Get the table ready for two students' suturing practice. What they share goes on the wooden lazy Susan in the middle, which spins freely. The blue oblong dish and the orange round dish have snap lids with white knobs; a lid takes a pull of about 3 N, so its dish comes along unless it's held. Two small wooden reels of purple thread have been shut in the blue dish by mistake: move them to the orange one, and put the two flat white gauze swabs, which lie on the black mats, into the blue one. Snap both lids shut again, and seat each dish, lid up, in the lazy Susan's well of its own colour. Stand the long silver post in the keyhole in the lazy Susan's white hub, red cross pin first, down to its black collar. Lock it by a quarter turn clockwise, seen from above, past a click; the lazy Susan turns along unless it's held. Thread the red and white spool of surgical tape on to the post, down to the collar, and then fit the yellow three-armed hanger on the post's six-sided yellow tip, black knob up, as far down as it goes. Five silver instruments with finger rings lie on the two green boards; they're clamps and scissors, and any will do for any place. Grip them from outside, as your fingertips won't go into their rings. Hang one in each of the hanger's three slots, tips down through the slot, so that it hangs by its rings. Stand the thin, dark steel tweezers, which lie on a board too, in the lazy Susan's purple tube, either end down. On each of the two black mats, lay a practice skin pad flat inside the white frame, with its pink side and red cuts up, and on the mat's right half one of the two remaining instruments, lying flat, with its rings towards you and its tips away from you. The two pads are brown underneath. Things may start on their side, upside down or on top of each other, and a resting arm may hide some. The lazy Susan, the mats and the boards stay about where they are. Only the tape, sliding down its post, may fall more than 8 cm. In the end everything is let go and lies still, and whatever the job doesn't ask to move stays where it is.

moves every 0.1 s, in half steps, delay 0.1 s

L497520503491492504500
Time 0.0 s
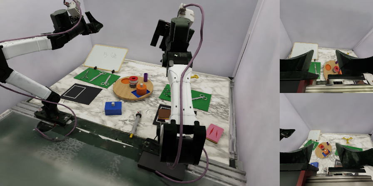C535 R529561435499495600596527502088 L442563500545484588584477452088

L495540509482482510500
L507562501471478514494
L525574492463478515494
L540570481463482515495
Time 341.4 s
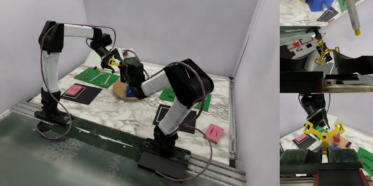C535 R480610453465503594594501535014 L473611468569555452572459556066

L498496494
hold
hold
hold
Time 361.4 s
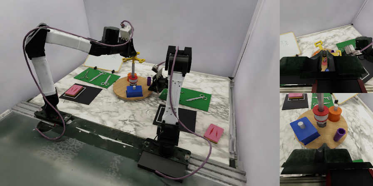C535 R516654477419532550551496586000 L496599491566520573574499433016

R504524490488504498500 L489548494492502518490
R504524490488504498500 L489548494492502518490
R502524490488504498500 L491548493492502518490
R502524490488504498500 L491548493492502516490
R502524490488504498500 L491546493492502516490
R502524490488504498500 L500500500500500500490
R502524490488504498500
R504524490488504498500
R504524490488504498500
R504524490488504498500 L497490499
R502524490488504498500 L497474499
R502524490488504498500 L497480499
R502524490488504498500 L500484500
R504524490488504498500 L500484500
R504524490488504498500 L500486500
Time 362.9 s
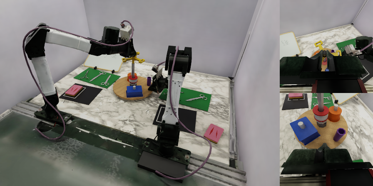C535 R516654477419532550551496586000 L495599491565521573574499433016

R504524490488504498500 L494492496497502508490
R502524490488504498500 L488496492493502514490
R502524490488504498500 L488496492492502516490
R502524490488504498500 L491486493493502514490
R504524490488504498500 L494476496495502509490
R504524490488504498500 L497480497498502505490
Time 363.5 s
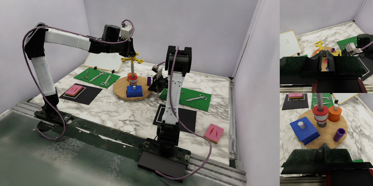C535 R516654477419532550551496586000 L494599490564527572574502433016

R504524490488504498500 L497484499
R502524490488504498500 L498486501
R502524490488504498500 L500484500
R502524490488504498500 L500484500
R502524490488504498500 L498484501
R504524490488504498500 L498484501
R504524490488504498500 L500484500
R504524490488504498500 L500482500
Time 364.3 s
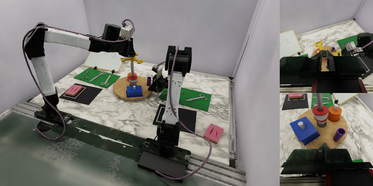C535 R516654477419532550551496586000 L494599490564529571574502433016

R502524490488504498500 L501482502
R502524490488504498500 L501484502
R502524490488504498500 L501484502
R504524490488504498500 L503482503
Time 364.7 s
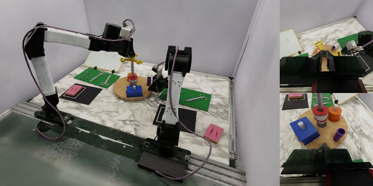C535 R516654477419532550551496586000 L494600490564532570573504432016

R504524490488504498500 L504474505505498491490
R504524490488504498500 L506474504505498491490
R502524490488504498500 L506474504505498491490
R502524490488504498500 L504474505505498491490
R502524490488504498500 L504476505503498492490
R504524490488504498500 L504476505503498492490
R504524490488504498500 L509488507505498491490
R502524490488504498500 L513500510504500490490
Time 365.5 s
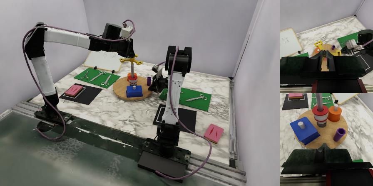C535 R516654477419532550551496586000 L494600490564533570573504432016

R502524490488504498500 L512516508503500492490
R502524490488504498500 L509536505500500496490
R504524490488504498500 L503546503
R502524490488504498500 L497558499496500506490
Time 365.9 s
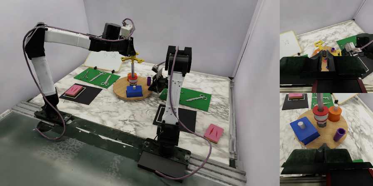C535 R516654477419532550551496586000 L495599490565528571573502432016

R504524490488504498500 L497558497494500507490
R502524490488504498500 L495564498493500509490
R504524490488504498500 L494564496492500512490
R502524490488504498500 L492560497492500512490
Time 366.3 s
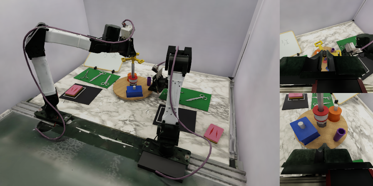C535 R516654477419532550551496586000 L495599491565526571573501432016

R504524490488504498500 L491554495494500511490
R502524490488504498500 L491554495494500511490
R504524490488504498500 L491556495492500512490
R502524490488504498500 L492550497495500509490
R504524490488504498500 L494544496496500506490
R502524490488504498500 L494544496496500506490
R504524490488504498500 L494548496495500509490
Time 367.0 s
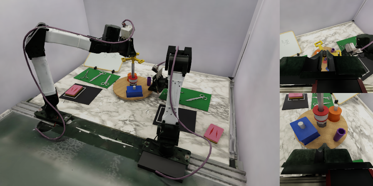C535 R516654477419532550551496586000 L495599491565526571574501432016

R502524490488504498500 L494548496493502509490
R502524490488504498500 L494548496493502509490
R502524490488504498500 L494546496495502509490
R504524490488504498500 L493546494493502509490
R504524490488504498500 L493546494493502509490
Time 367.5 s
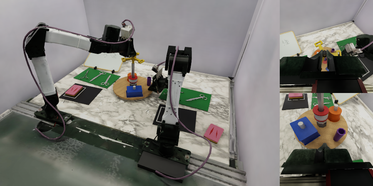C535 R516654477419532550551496586000 L495599491565525572574501432016

R504524490488504498500 L493546494494502511490
R502524490488504498500 L493546494492500512490
R502524490488504498500 L491546495493500514490
R502524490488504498500 L491546495493500514490
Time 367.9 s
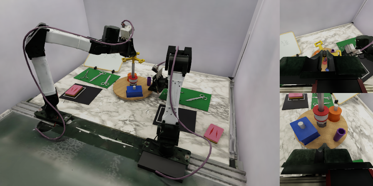C535 R516654477419532550551496586000 L495599491566523572574500432016

R504524490488504498500 L491546495493500514490
R504524490488504498500 L491544495493500514490
R502524490488504498500 L491542495493500514490
R502524490488504498500 L491542495493500514490
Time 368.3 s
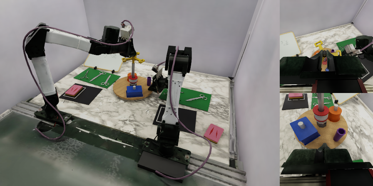C535 R516654477419532550551496586000 L495599491566522572574500432016

R502524490488504498500 L491542495493500514490
R504524490488504498500 L491542495493500514490
R504524490488504498500 L491544495493500514490
R504524490488504498500 L491542495493500514490
R502524490488504498500 L491542495493500514490
R502524490488504498500 L491544495491500515490
R502524490488504498500 L491544495491500515490
R504524490488504498500 L500500500500500500490
R504524490488504498500
R504524490488504498500
R502524490488504498500
R502524490488504498500 L497508499497500503490
R502524490488504498500 L495512498496500506490
R502524490488504498500 L494512496495500509490
R504524490488504498500 L491510495494502511490
R504524490488504498500 L491508493494502511490
R504524490488504498500 L490506491492502512490
R502524490488504498500 L492506490493502514490
R502524490488504498500 L492506490493502514490
R502524490488504498500 L492504490492502512490
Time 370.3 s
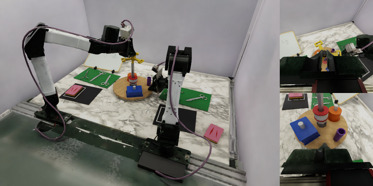C535 R516654477419532550551497586000 L495599491565525572574501432016

R502524490488504498500 L492502490492502512490
R504524490488504498500 L492502492493502509490
R504524490488504498500 L493500494495502509490
R504524490488504498500 L494504496495500509490
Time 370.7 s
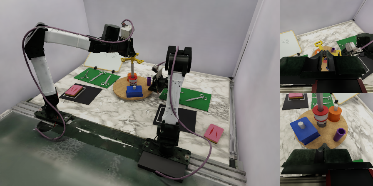C535 R516654477419532550551497586000 L494599490565527571573502432016

R502524490488504498500 L494510496495500509490
R502524490488504498500 L494510496495500509490
R502524490488504498500 L494510496495500509490
R504524490488504498500 L494510496495500509490
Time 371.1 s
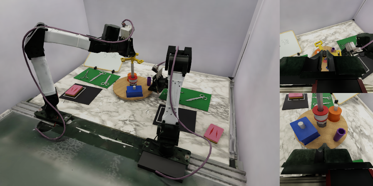C535 R516654477419532550551497586000 L494599490565527571573502432016

R504524490488504498500 L494510496495500509490
R504524490488504498500 L494510496495500509490
R502524490488504498500 L494510496495500509490
R502524490488504498500 L494510496497500508490
R502524490488504498500 L497510497496500506490
R504524490488504498500 L497510497
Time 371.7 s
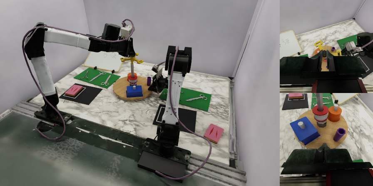C535 R516654477419532550551497586000 L494599490565529571573502432016

R504524490488504498500 L497508497
R502524490488504498500 L499508498
R502524490488504498500 L499508498
R502524490488504498500 L499508498
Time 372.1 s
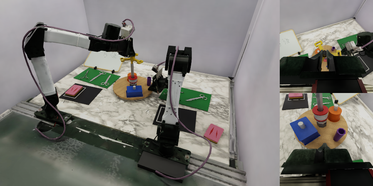C535 R516654477419532550551497586000 L494599490564530570573502432016

R504524490488504498500 L499508498
R504524490488504498500 L499508498
R504524490488504498500 L499508498
R502524490488504498500 L499508498
R502524490488504498500 L499508498
R502524490488504498500 L499508498
R504524490488504498500 L497508499
R504524490488504498500 L497510497
R504524490488504498500 L497510497
R502524490488504498500 L494512496498500505490
R502524490488504498500 L493512494
R502524490488504498500 L493514494
R502524490488504498500 L491514493
R504524490488504498500 L491514493
R504524490488504498500 L491514493
R504524490488504498500 L491514495
R502524490488504498500 L491514495
R502524490488504498500 L492516497
R502524490488504498500 L494518496
R502524490488504498500 L494520496
R504524490488504498500 L494522496
R504524490488504498500 L494524496498500505490
R504524490488504498500 L494524496498500505490
R502524490488504498500 L494524496498500505490
R502524490488504498500 L494524496498500505490
R502524490488504498500 L494524496498500505490
R504524490488504498500 L494524496498500505490
R504524490488504498500 L494524496
R504524490488504498500 L494524496498500505490
R502524490488504498500 L494524496498500505490
R502524490488504498500 L494524496498500505490
R502524490488504498500 L494524496
R502524490488504498500 L494524496498500505490
R502524490488504498500 L494524496498500505490
R504524490488504498500 L494524496498500505490
R504524490488504498500 L494524496498500505490
R504524490488504498500 L494524496498500505490
R502524490488504498500 L494522496498500505490
R502524490488504498500 L494522496498500505490
R502524490488504498500 L494512496498500505490
R504524490488504498500 L495504498
R504524490488504498500 L495498498
R504524490488504498500 L497490499499500503490
R502524490488504498500 L503478501
R503524492488504496500 L502454506507500491490
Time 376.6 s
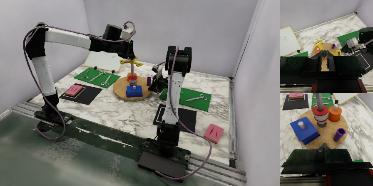C535 R515654477419532549551497586000 L493603489563536569572503431016

R505524491488504496500 L502458506507498491490
R505524491488506496500 L504460505507498491490
R505524491488506498500 L504460505507498491490
R505524491488506498500 L504460505507498491490
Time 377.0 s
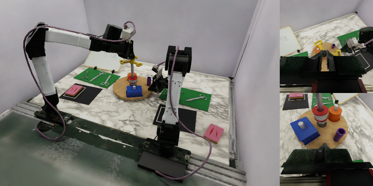C535 R515654477419532549551497586000 L493603489563536568572503431016

R505524491488506498500 L502460506507498491490
R505524491488506498500 L502460506509498490490
R505524491490506498500 L502460506509498490490
R505524491488506498500 L502460506507498491490
R505524491488506498500 L503460507507498491490
R505524491488506498500 L503462507507498491490
R505524491490506496500 L502464506507498491490
R505524491490506496500 L502464506507498491490
R505524491490506496500 L502464506507498491490
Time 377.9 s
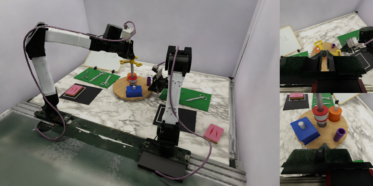C535 R515654477419531549551497586000 L493603489563537568572504431016

R508524492488506496500 L502464506507498491490
R508524492488506496500 L502466506507498491490
R508524492488506496500 L502466506507498491490
R505524491488506496500 L502466506507498491490
R505524491488506496500 L502466506507498491490
R505524491488506496500 L502468506507498491490
R508524492488506496500 L502468506507498491490
R508524492488506496500 L502468506507498491490
R508524492488506496500 L502470506505498491490
R505524491488506496500 L504470505505500491490
R505524491488506496500 L507482501501502493490
R505524491488506496500 L512516497
